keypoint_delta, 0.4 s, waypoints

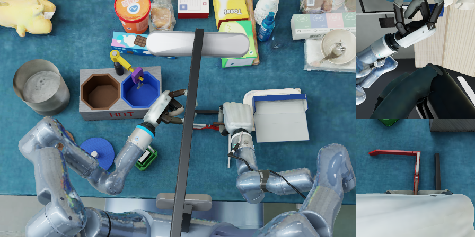R 131 1307 392, -50 87 -1, -3 -1 100, 4, tips -11 106 106, -27 116 131, -31 81 85, -49 78 81, -63 79 64. L 47 1166 393, 98 -18 -8, 7 -3 100, 20, tips 15 100 115, 35 121 134, 29 80 71, 47 78 67, 63 84 55. Camera 1356, 0 95 30, 100 0 0

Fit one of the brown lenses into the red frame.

R500513498499501504499501495t500500500i500500500m500500500r500500500 L500500500500500506500500494t500500499i500499500r500500500
